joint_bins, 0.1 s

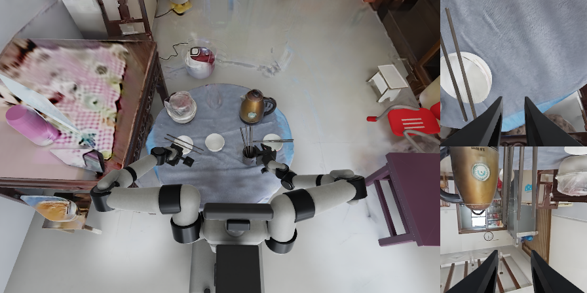R joints -68 62 -111 -109 -115 37 -29, 429 -149 238, 90 32 -30, -33 94 0, 32. L joints -50 80 -70 -117 -21 7 -48, 388 274 165, 20 -6 -98, -88 42 -21, 20. Camera -140 48 1279, 48 0 -88, 1 -100 0

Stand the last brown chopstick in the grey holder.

127 129 128 128 129 126 130 92 128 128 128 128 128 128 128 57
